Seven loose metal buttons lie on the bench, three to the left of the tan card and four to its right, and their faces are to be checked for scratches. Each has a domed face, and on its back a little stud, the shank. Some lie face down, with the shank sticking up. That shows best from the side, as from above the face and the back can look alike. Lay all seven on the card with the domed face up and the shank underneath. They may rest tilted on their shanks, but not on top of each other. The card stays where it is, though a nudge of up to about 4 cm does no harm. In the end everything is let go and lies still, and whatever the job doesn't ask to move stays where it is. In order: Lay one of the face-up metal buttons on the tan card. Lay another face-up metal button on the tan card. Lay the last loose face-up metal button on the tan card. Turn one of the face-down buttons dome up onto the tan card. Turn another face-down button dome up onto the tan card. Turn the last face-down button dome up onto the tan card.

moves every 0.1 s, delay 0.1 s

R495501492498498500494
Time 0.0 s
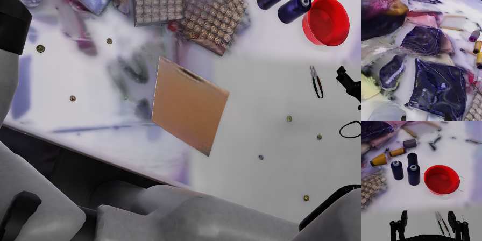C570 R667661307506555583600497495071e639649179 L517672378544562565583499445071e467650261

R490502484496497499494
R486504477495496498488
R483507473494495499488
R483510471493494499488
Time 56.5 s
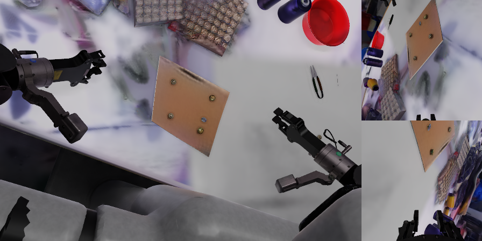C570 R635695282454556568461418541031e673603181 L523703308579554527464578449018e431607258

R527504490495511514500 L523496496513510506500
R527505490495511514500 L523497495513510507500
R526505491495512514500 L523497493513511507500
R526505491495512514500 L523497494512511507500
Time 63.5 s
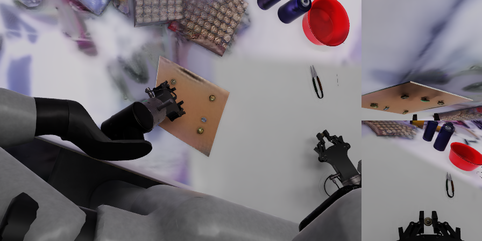C570 R677703273472541587585469542013e670611180 L569706294558573536447501585031e454637269

R476490506504488486500 L493492505
R477491507505489485500 L492493505
R477492507505489485500 L492494505
R476493507504489486500 L492494504
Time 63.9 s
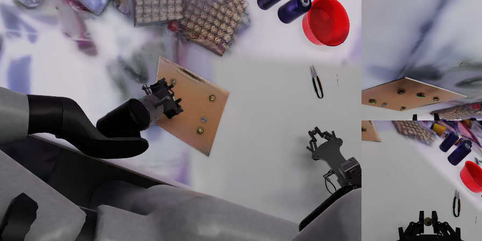C570 R667701274467544584568450553013e672607179 L566704295558573536446501584031e452635269

R476493507504489486500 L491494504
R476493507505489486500 L491495505
R475494507505489486500 L491495505
R476495507504489486500 L491495505
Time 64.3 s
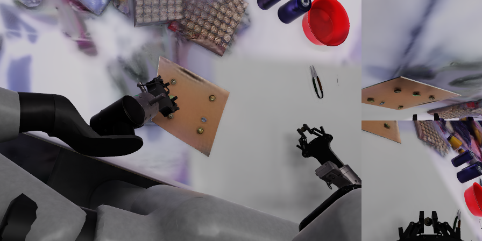C570 R657700276463548580546434560013e672604179 L563702296558573536447500585031e449632268

R475495507504488486500 L491496505
R476494508505488485500 L491496505
R475494509505489485500 L491496505
R475495509504489486500 L491496505
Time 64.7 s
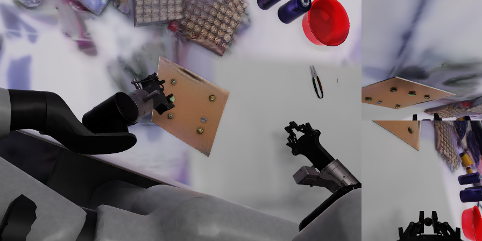C570 R647701277461553576519424562013e673603180 L560701297558573536447500585031e446629268

R474495508504488486500 L491497505
R475496508504488486500 L491497505
R474496508504489486500 L490497505
R474497508505489486500 L490498505
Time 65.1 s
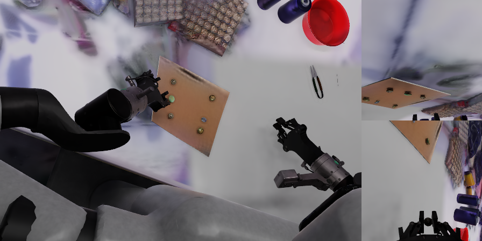C570 R638701279461558571491420560013e673603180 L557700298558573536447500585031e444626268

R473497507505488487500 L490498505
R473498507504488487500 L491498504
R473498508504489486500 L491498504
R473498508504489486500e495516499 L490499504
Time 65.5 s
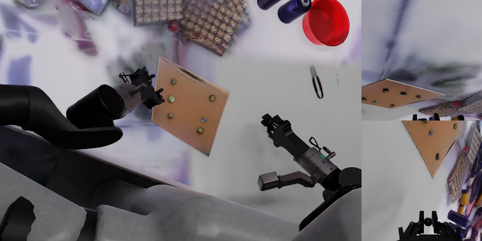C570 R628701281463563568464422552013e672606181 L553700300558573536447500585031e441623267

R472499507504488486500e495518500 L490499504
R473500506503489487500 L490499504
R473500506503489487500 L490499504
R473499508504489486500 L490500504
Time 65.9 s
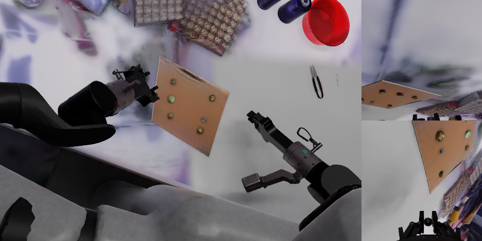C570 R618703283466568565440431541013e670613181 L550699301558573536447501584031e439620267

R473500507504488486500 L490500503
R473501507504488487500 L490500504
R476501506504488486500 L489500504
R477501505504488486500 L490501504
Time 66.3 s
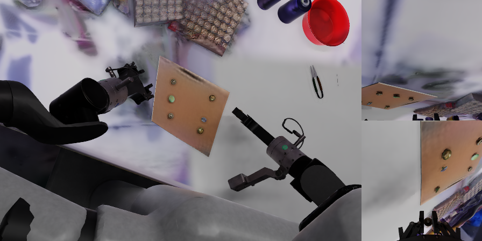C570 R609704285471572563421445526013e668620184 L547699302558573536447501585031e438617266

R479501505504489486500 L489501504
R481502505503489486500 L489501504
R483502504503488486500 L489502505
R485501505503488486500 L490502504
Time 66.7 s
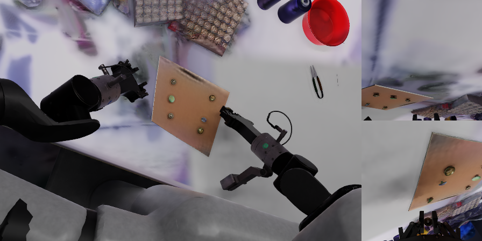C570 R602706286476575562407463509013e665627188 L543699303558573536447501585031e436614265

R491500503502493492500 L493501503
R492499503502493492500 L493501503
R494501502503491489500 L492502503
R493500503502493492500 L492502504
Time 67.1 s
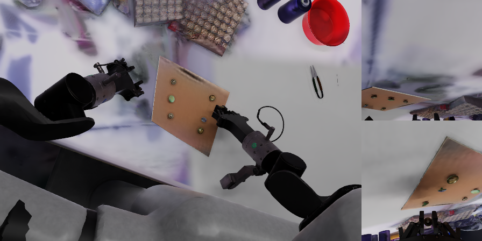C570 R598707287481576562402478496013e663631192 L541700304558573536447501585031e435612265

R494501502502493491500 L493502503
R494501503503491488500 L492502503
R494501501502493492500 L493502503
R495501502501495494500 L493502503
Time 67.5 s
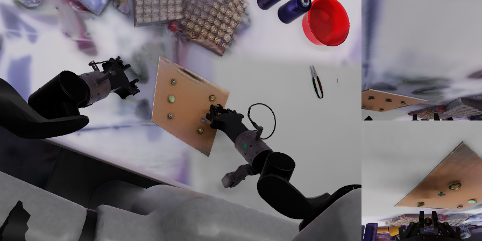C570 R596708288484576563401492484013e662633195 L539701305558573536447501585031e434611264

R496502502501495493500 L493502502
R496501502501497495500 L494502502
L497502501
hold
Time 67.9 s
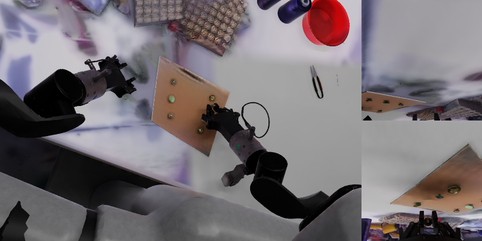C570 R594708288487576563402500479013e661635197 L537701305558573536446500584031e434610264

hold
hold
hold
R501502501
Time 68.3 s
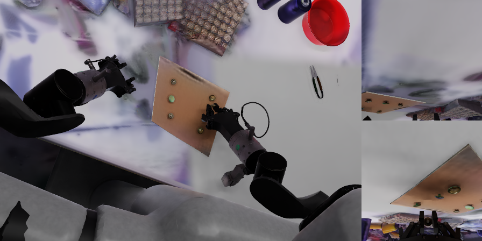C570 R594708288487577563402500479013e660635197 L537701305558573536446500584031e434610264

R501504501
R500505500
R499506500
R499507500
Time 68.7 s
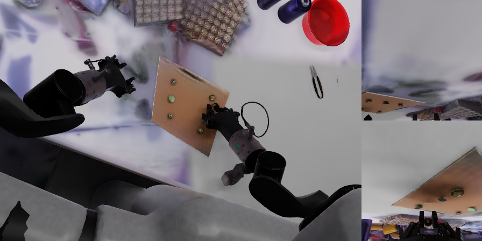C570 R595710288487577563402501480013e660635197 L537701305558573536446500584031e434610264

R499507500
R499507499
R499507499
R498505499500500501519
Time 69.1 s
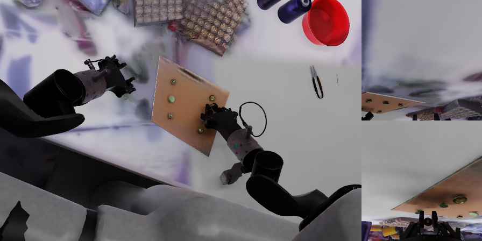C570 R595712289487576563402501480013e660636197 L537701305558573536446500584031e434610264

R498502499500500501519
R498501498499499500515
R499500498
R499499499
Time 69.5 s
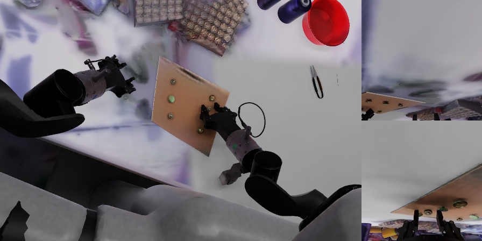C570 R595713288487577563402501479031e659636197 L537701305558573536446500584031e434610264

R499497500
R499493500
R500488500
R505480500
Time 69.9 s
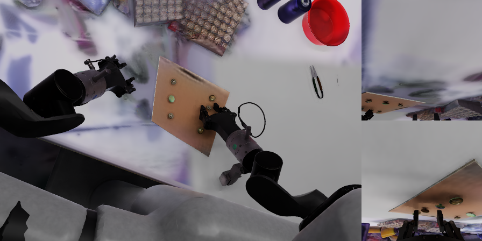C570 R594712288486577562402500479032e660635197 L537701305558573536446500584031e434610264

R509474499
R516470497
R520469495
R526469493
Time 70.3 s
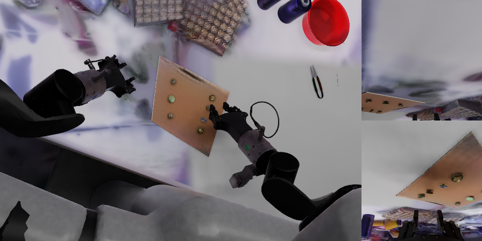C570 R598702287486577562402500479032e664630195 L537701305558573536446500584031e434610264

R528468492
R526473493
R522477495
R512487497
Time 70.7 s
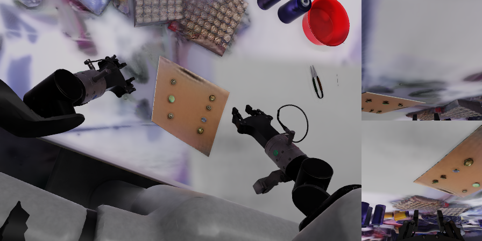C570 R607691284486577562402500479032e670618190 L537701305558573536446500584031e434610264

R505495499
hold
hold
hold
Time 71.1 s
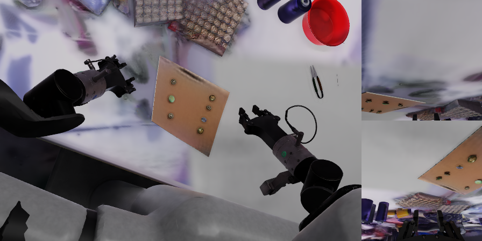C570 R609688284487577563402500479032e672614189 L537701305558573536446500584031e434610264

hold
hold
hold
hold
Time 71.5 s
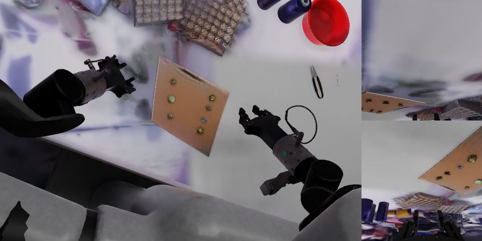C570 R609688284487577563402500479032e672614189 L537701305558573536446500584031e434610264

hold
hold
hold
hold
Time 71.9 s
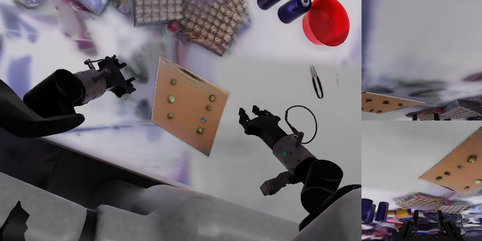C570 R609688283487577563402500479032e672614189 L537701305558573536446500584031e434610264

hold
hold
hold
hold
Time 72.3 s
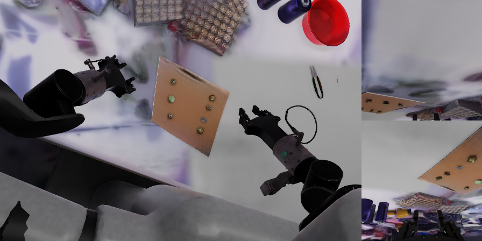C570 R609688283487577563402500479032e672614189 L537701305558573536446500584031e434610264

done
